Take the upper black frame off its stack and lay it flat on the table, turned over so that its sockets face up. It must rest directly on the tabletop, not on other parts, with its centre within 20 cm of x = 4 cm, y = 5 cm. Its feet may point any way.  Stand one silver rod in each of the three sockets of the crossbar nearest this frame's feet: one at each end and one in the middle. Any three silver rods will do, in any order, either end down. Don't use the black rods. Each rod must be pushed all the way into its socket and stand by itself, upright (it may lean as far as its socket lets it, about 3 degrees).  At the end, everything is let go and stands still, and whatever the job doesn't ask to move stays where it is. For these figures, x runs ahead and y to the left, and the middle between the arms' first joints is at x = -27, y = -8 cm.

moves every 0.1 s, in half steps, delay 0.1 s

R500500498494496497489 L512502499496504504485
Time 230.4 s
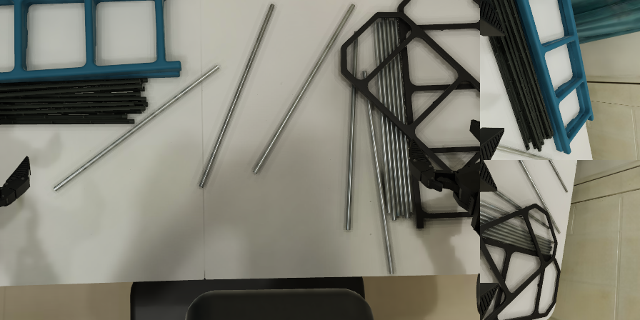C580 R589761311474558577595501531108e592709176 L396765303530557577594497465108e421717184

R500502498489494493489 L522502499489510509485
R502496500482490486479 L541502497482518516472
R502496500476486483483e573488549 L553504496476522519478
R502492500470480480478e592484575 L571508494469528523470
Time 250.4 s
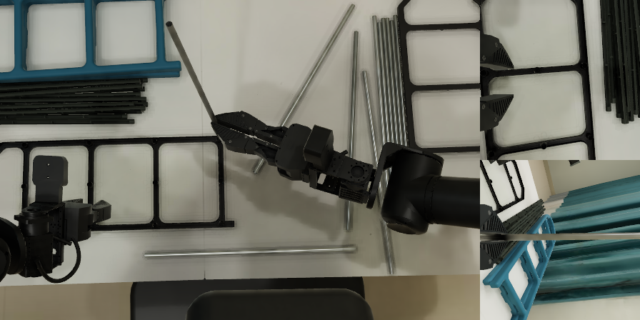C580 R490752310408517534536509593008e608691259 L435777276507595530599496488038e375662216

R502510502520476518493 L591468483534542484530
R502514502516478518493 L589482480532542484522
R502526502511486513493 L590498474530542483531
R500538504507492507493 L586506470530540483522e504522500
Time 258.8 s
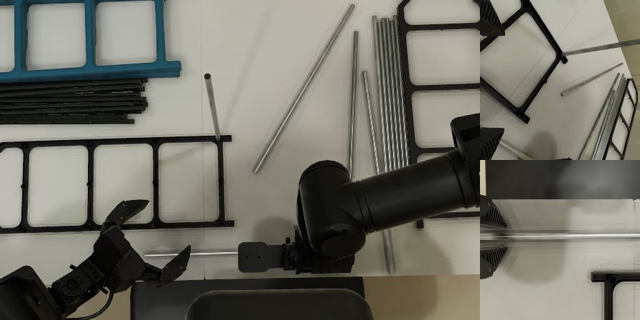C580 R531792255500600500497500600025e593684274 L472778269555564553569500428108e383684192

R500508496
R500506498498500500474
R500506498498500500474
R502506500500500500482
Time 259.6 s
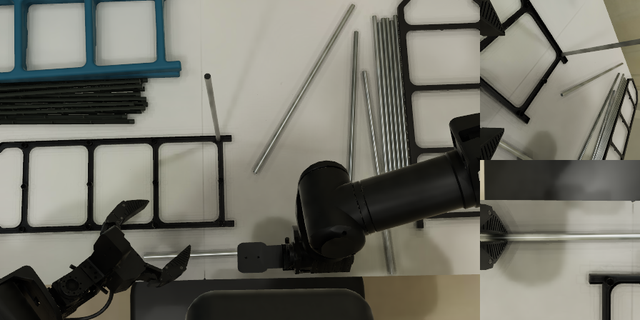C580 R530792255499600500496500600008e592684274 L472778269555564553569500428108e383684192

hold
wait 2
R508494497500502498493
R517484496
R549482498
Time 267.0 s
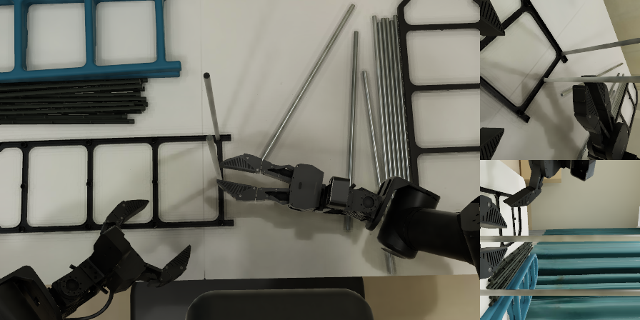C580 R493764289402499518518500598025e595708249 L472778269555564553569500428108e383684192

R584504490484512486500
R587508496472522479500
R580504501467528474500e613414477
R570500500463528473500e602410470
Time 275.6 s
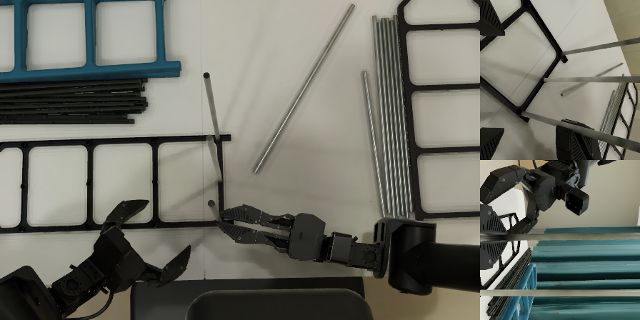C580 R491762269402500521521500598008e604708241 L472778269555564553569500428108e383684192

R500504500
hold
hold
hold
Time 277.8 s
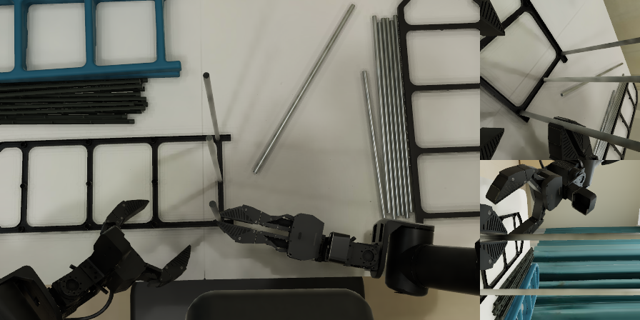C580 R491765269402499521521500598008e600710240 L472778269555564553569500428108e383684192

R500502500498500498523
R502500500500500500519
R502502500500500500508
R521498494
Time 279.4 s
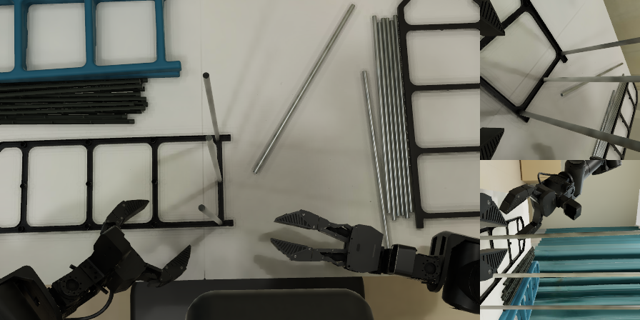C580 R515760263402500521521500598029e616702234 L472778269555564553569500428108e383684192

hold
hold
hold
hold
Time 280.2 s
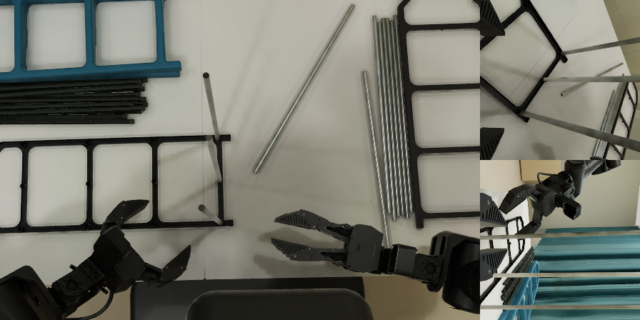C580 R515760264402500521521500598029e616702234 L472778269555564553569500428108e383684192

hold
hold
hold
hold
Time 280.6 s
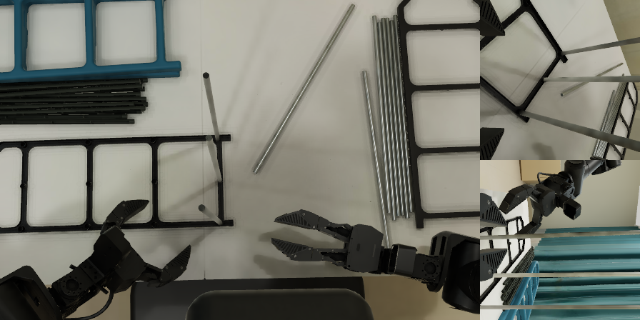C580 R515760264402500521521500598029e616702234 L472778269555564553569500428108e383684192

done
